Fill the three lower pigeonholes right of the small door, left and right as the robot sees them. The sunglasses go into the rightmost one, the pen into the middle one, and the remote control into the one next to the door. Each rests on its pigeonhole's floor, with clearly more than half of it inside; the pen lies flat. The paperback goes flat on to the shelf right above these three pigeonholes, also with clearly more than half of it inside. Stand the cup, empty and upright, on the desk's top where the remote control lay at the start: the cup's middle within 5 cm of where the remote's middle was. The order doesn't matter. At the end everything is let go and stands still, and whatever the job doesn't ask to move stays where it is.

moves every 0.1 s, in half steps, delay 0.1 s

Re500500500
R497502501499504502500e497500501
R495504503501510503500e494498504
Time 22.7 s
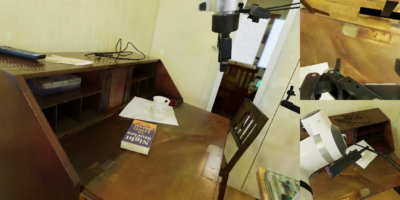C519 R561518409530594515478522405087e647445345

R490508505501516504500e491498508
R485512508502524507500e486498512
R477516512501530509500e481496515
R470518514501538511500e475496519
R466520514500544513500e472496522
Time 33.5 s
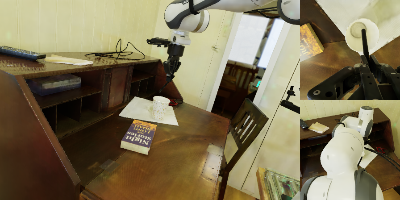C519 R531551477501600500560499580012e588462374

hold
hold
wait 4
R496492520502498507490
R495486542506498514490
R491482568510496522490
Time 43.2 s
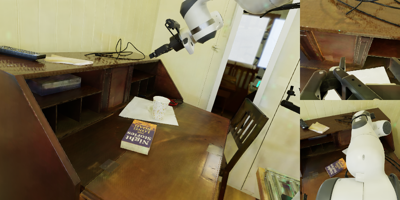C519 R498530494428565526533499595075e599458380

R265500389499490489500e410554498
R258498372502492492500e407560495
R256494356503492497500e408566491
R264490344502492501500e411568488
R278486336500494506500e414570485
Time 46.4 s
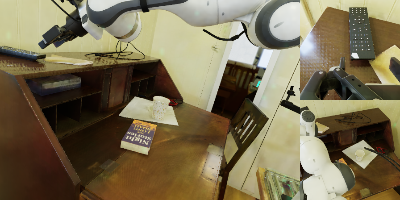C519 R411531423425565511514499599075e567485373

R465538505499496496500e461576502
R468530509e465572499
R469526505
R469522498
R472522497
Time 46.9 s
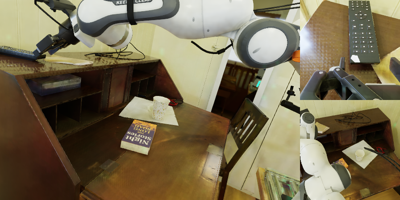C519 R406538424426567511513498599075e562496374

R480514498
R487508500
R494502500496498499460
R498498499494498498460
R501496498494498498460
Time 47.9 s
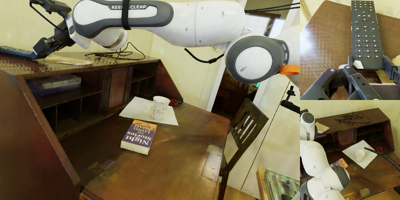C519 R404539424427567509513500599052e560503375

hold
hold
hold
hold
R505482497
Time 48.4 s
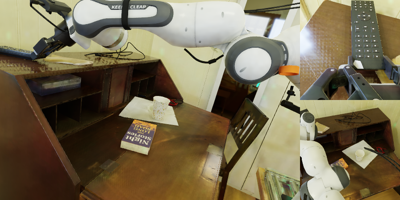C519 R404539424427567509512500599052e560503375

R510460495
R517434493
R523410493
R527410494e520430477
R532422493e520432477
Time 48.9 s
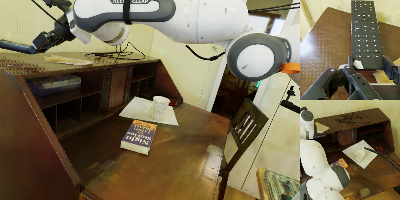C519 R404530423425565510512499599052e560500374

R527450494
R525476495497500495490
R521492500497500495490
R520498504497502495490
R518496504
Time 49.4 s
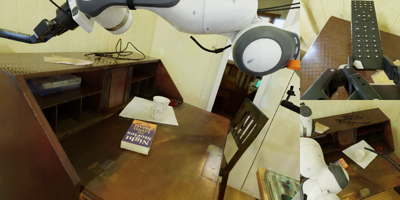C519 R405525422425566510512499599052e562495372

R516492501
R515490499
R511492497
R509496497
R504500499
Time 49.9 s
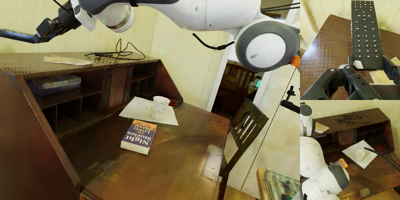C519 R407524423426567509512499599052e563493371

R500504500
R497506501
R497504501
R496500501
R496498501
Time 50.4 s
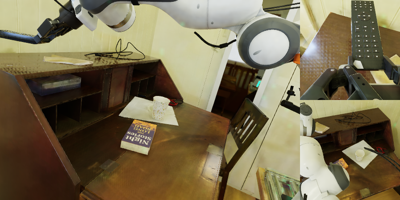C519 R408525422427568509512500599052e564491371

R495498503
R495498503
R495498503
R495498503
R523500514
R551502525500502500490
R568502530
R589504531500502500490
R603502527498502499490
R611506521499502497490
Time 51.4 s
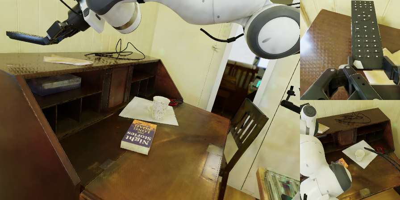C519 R415525430427567512516499599052e568483371

R615508516
R616508512499500497490
R615508510
R615510508498500499490
R613508507
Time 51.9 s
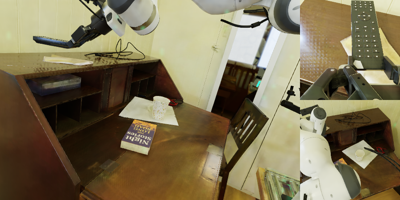C519 R433526438428568514519500598052e578470370

R611508506500500500490
R609506506
R609506506502500501490
R607506507
R607504507503500499490
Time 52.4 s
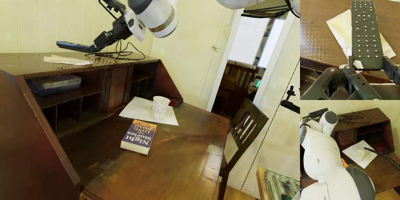C519 R450527444429569516522501597052e588461370

R606504509
R604502508502500501490
R604502510
R604504510504500501490
R601504512504500499490
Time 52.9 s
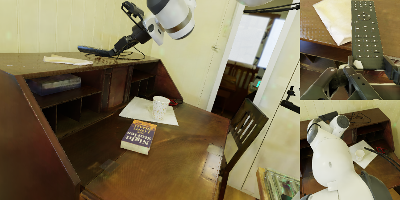C519 R468529451430569517525502597052e598455369

R601506512504500499490
R599506513504500499490
R598508515504500499490
R597510519504502499490
R598510521
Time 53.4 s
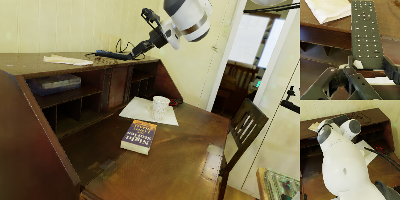C519 R485530457431570519528501596052e607451369

R596512522504500499490
R593514524503500499490
R591516525
R588518522503498499490
R584522525
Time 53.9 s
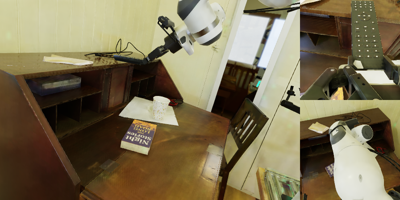C519 R501534466432570523532500595052e612449369

R582526526500498500490
R579526528
R574530530
R569534533500496500490
R564536535
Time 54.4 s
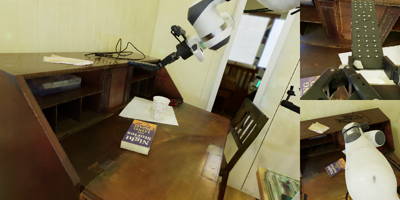C519 R516539475433570524535501594052e615449371

R554546542503496499490
R547556549
R540562553503498499490
R525568559
R512570567
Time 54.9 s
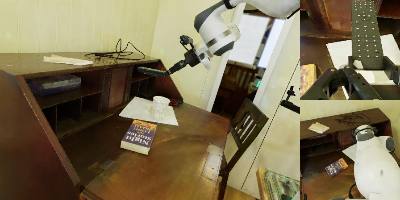C519 R528548484434571526537501593052e613451375

R503572570
R498576573
R493580575
R491580575
R488580576503496499490
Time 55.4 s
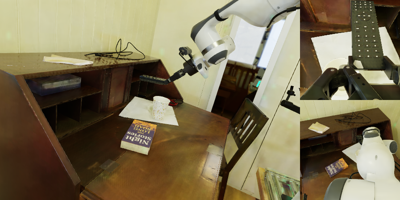C519 R530561495434571526537501593052e605457384

R486580575
R486580575
R474578576
R463578576
R455574574
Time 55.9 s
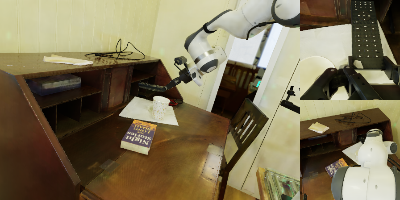C519 R530574507436572526538500593052e597467394

R436564568
R420556560
R411548555
R401542552
R400538550
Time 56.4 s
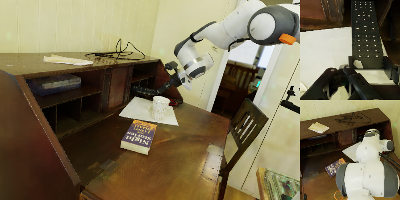C519 R517583517435571526536499593052e589482403

R401538548
R401538546
R401540546
R404540545
R430534536
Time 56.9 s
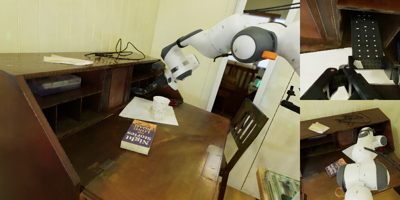C519 R502586523434571526536500593052e583494407

R438534535
R450530532
R452526533
R466522527
R476528522
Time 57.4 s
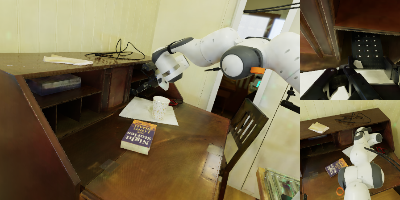C519 R492590527434570526536499593052e580506409

R486532517
R491534514
R496530513
R498528512
R501528511
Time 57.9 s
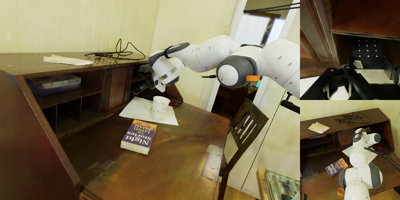C519 R489594528434570526536499593052e580513411

R503528509
R503526509
R503520509498500499514
R503514509497502501509
R504514508497502501509
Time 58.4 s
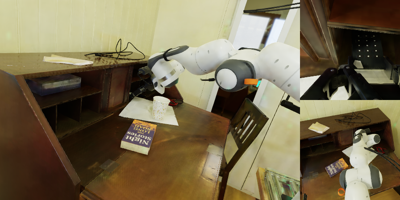C519 R489596528434571526536499593057e580515411

R504514508
R504514506
R504514506
R501510503
R499504502
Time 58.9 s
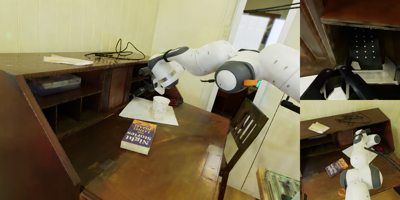C519 R490598529434571526536500593061e580516412

hold
hold
hold
hold
hold
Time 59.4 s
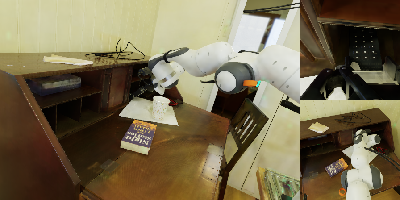C519 R490597529434570526536500593061e581515412

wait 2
R518486491
R535470484
R554452475
R566436465500498500500
R572426447501494504500
R572422433501492509500
R571426416500488513500
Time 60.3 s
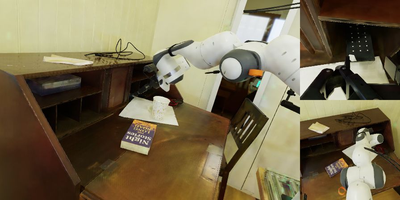C519 R499588527433569526535499594061e584502410

R572430406500486513500
R570434399500486515500
R571432397500486515500
R572432395499486516500
R571430397499484516500
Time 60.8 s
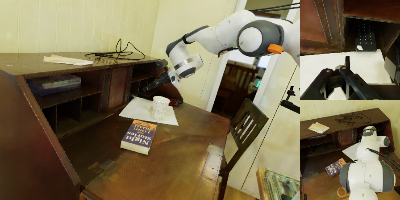C519 R509577517426564521528501596061e591483405

R571430397501484517527
R572432399501486517527
R572434399503486518524
R572438399502486520515
R575444398504486520507
